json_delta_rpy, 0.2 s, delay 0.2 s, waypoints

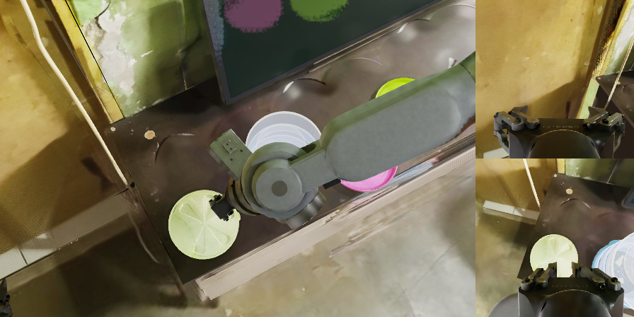R 388 -73 184, 33 14 -93, 31 -95 -3, 25. L 419 346 228, 78 -21 -58, -26 -97 0, 102. Camera 108 32 1093, 34 -17 -92, -44 -90 0

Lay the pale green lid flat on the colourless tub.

{"right": {"position": {"x": -4.7, "y": 35.7, "z": -40.0}, "rotation": {"roll": 0.0, "pitch": 0.2, "yaw": 0.2}}}
